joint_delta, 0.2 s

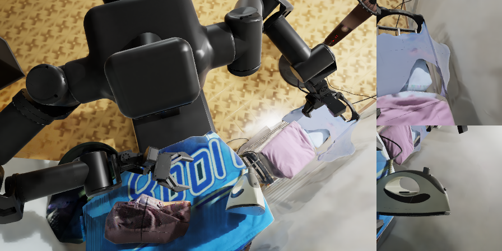R joints 104 -119 -55 -141 -39 -3 -27, 276 18 177, 44 86 -24, 89 -39 24, 84. L joints 51 27 46 -120 25 54 -4, 171 638 -11, 43 44 -79, 26 -90 -36, 106. Camera 270 11 938, -20 6 -98, 27 96 0

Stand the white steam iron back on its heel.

R498508502497502498505501 L500500500500500500500499
